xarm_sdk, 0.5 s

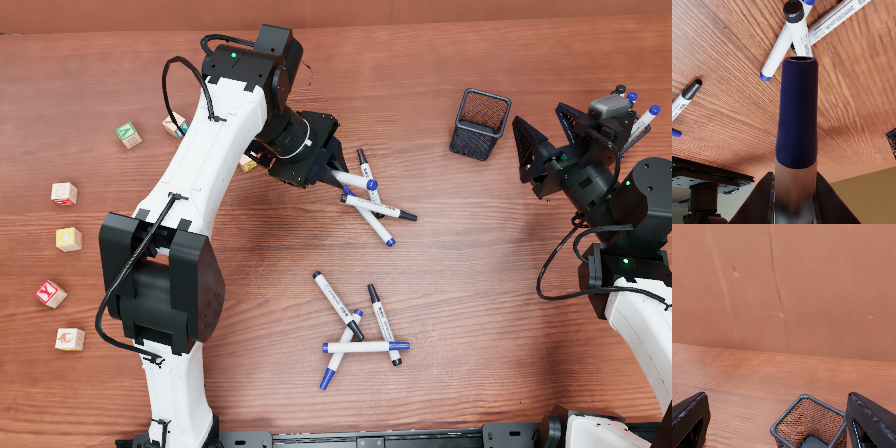R 403 -228 246, 92 37 -13, 35 -92 -16, 65. L 372 41 169, -15 -55 -82, 86 -48 16, 14. Camera 29 32 896, 35 2 -94, -3 -100 -3
right.set_servo_cartesian([402.8, -227.6, 246.1, -128.4, -78.0, -30.5])
right.set_gripper_position(550)
left.set_servo_cartesian([371.9, 41.5, 169.0, 169.1, 32.9, 55.0])
left.set_gripper_position(122)

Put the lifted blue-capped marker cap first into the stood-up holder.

right.set_servo_cartesian([384.0, -75.2, 264.7, -75.8, -73.1, -56.3])
right.set_gripper_position(556)
left.set_servo_cartesian([377.1, 35.4, 203.5, 191.6, 64.2, 96.0])
left.set_gripper_position(93)
